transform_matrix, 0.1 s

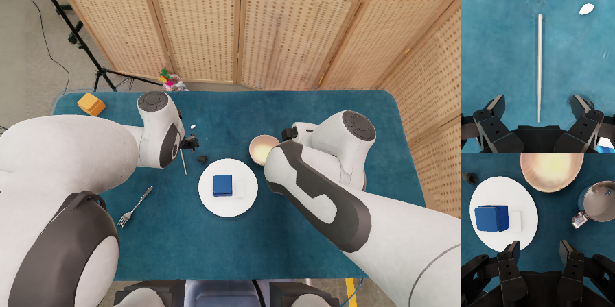R 392 -139 166, -1 26 -97, 6 -96 -26, 52. L 500 184 57, 0 0 -100, 31 -95 0, 85. Camera 176 0 869, 38 1 -93, 3 -100 1
right matrix: 0.998 0.057 -0.013 0.392 0.058 -0.964 0.261 -0.139 0.002 -0.261 -0.965 0.166; gripper: 0.052
left matrix: 0.951 0.310 0.004 0.500 0.310 -0.951 -0.001 0.184 0.003 0.003 -1.000 0.057; gripper: 0.085

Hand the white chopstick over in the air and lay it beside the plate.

right matrix: 0.998 0.056 -0.014 0.392 0.058 -0.963 0.262 -0.139 0.001 -0.262 -0.965 0.166
left matrix: 0.952 0.305 0.004 0.500 0.305 -0.952 -0.002 0.184 0.003 0.003 -1.000 0.055
